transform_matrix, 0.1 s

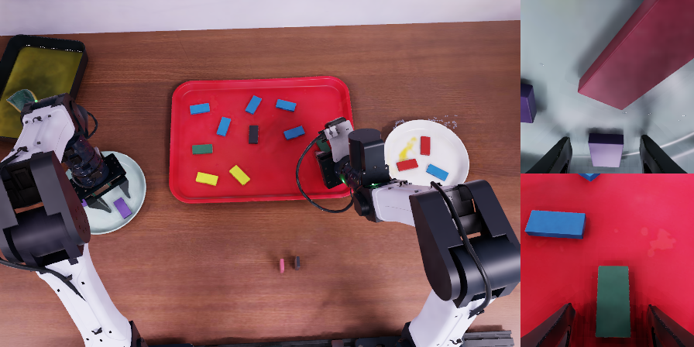R 419 -134 16, 68 29 -68, 39 -92 0, 43. L 321 317 19, -31 -23 -92, 57 -82 1, 43. Camera 27 28 902, 36 -1 -93, -4 -100 0
right matrix: 0.623 0.390 0.678 0.419 0.265 -0.921 0.287 -0.134 0.736 0.001 -0.677 0.016; gripper: 0.043
left matrix: 0.758 0.572 -0.312 0.321 0.525 -0.820 -0.227 0.317 -0.386 0.009 -0.923 0.019; gripper: 0.043

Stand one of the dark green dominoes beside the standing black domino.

right matrix: 0.630 0.390 0.672 0.419 0.275 -0.921 0.277 -0.136 0.726 0.010 -0.687 0.013; gripper: 0.030
left matrix: 0.758 0.572 -0.312 0.320 0.525 -0.820 -0.226 0.317 -0.386 0.008 -0.923 0.017; gripper: 0.031
